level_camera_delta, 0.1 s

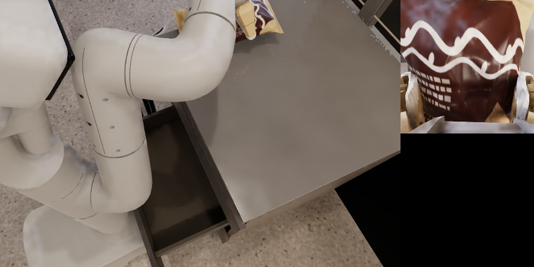R 115 625 631, 20 98 1, 44 -8 -90, 125. Camera 684, 0 91 41, 100 0 0

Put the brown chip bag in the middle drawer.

R494477494502500499459
